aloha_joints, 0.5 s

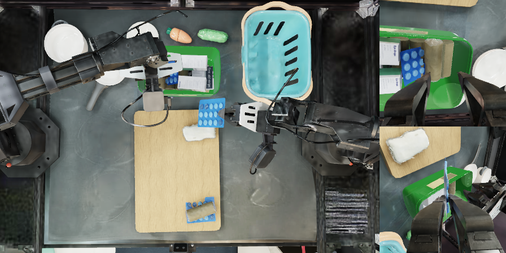R joints -14 -23 44 12 26 -109, 73 -104 185, 7 69 -72, 3 72 69, 3. L joints 25 20 -4 1 80 108, 187 78 115, -3 8 -100, -12 99 8, 37. Camera 16 -9 868, 4 -2 -100, 0 -100 2
[0.428, 0.349, -0.071, 0.023, 1.388, 1.885, 0.59, -0.248, -0.398, 0.767, 0.215, 0.453, -1.911, 0.05]

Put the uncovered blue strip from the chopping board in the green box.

[0.314, 0.193, 0.097, -0.006, 1.339, 1.615, 0.59, -0.490, -0.306, 0.607, 0.489, 0.641, -2.316, 0.00]
